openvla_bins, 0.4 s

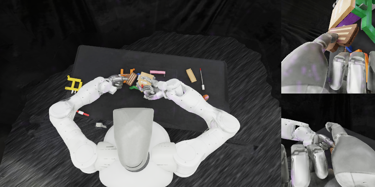R -5 -77 1054, -80 -60 -3, 57 -75 -33, 32, tips -46 -75 199, -44 -114 199, -24 -78 98, -3 -82 92, 18 -87 80. L -87 -104 1263, 99 2 15, -15 -7 99, 10, tips -40 84 192, -41 101 193, -25 75 101, -5 78 96, 15 80 86. Camera 1288, -1 -30 -96

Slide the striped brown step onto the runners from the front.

128 128 128 128 128 128 92 128 128 128 128 128 128 128 128 128 128 128 128 128 128 128 127 127 141 105 135 112 0 128 128 128 128 128 128 128 128 128 128 128 128 128 128 128
